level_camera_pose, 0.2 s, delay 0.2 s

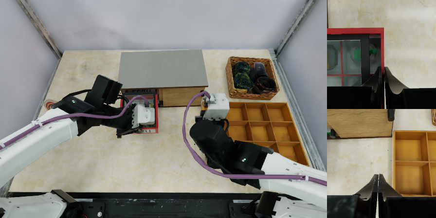R 118 555 272, -2 42 91, 100 2 1, 0. L -88 580 254, 71 70 8, 3 9 -100, 4. Camera 709, -2 87 50, 100 2 0
R529639318498542591600502501000 L478645314571570508503509400004

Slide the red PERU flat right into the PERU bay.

R529639318499541591600500501000 L478645312571570504503504400000
